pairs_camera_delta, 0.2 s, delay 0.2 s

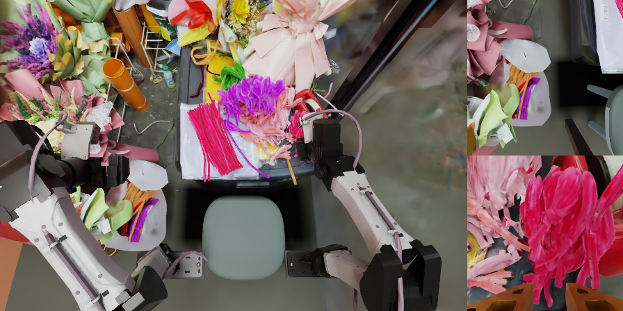R 233 -49 799, 2 -34 94, 96 -25 -11, 18. L -308 24 584, 0 -9 100, 100 1 0, 94. Camera 869, 1 -35 -94

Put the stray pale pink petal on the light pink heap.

R: position x=-68 y=+35 z=+25 rotation rx=-17.8 ry=+0.2 rz=+29.3 grip=+10 | L: position x=+0 y=+0 z=+0
